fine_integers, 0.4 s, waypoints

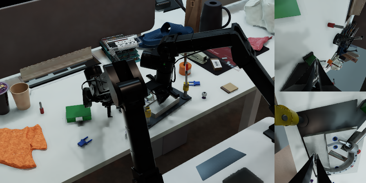R 345 8 53, 0 10 -99, 100 3 0, 7. L 474 143 55, 49 -55 -68, 62 -33 71, 7. Camera -506 682 918, 67 -44 -60, -56 -83 0
34484,800,5283,-21326,-22019,-1139,668,47399,14321,5465,20602,10928,2434,737

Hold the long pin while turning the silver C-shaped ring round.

34522,431,5287,-20143,-23109,-1096,0,47399,14321,5465,20602,10928,2434,0
